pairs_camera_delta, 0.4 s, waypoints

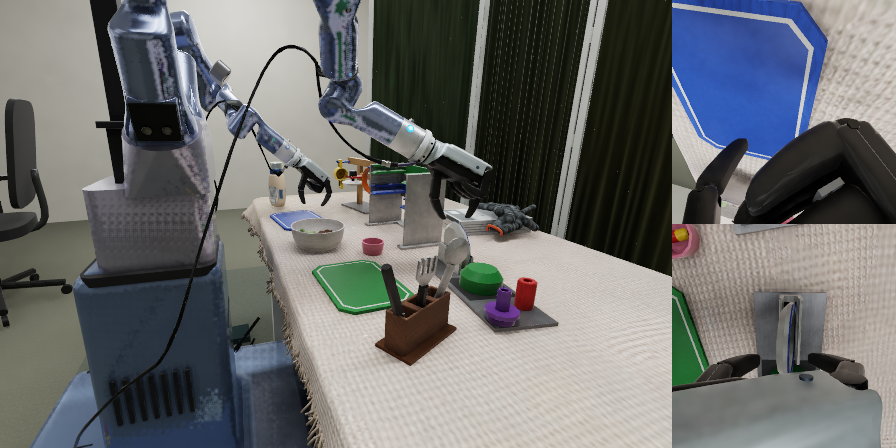R 230 -17 687, -1 96 28, 99 -4 17, 43, tips -11 66 133, -10 130 139, -16 85 83, -34 84 78, -53 89 76. L -68 -65 1082, 5 97 -23, 86 8 50, 54, tips 21 58 129, 23 132 136, 23 85 77, 39 86 69, 57 92 62. Camera 286, 0 -96 -28

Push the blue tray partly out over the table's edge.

R: position x=+0 y=+0 z=+0 rotation rx=+0.1 ry=-0.1 rz=+0.0 grip=+5 thumb thumb_x=+0 thumb_y=+1 thumb_z=+0 index index_x=+0 index_y=-1 index_z=+0 middle middle_x=+0 middle_y=+0 middle_z=+0 ring ring_x=+0 ring_y=+0 ring_z=+0 | L: position x=+10 y=+5 z=-7 rotation rx=-2.7 ry=-2.1 rz=-0.1 grip=-3
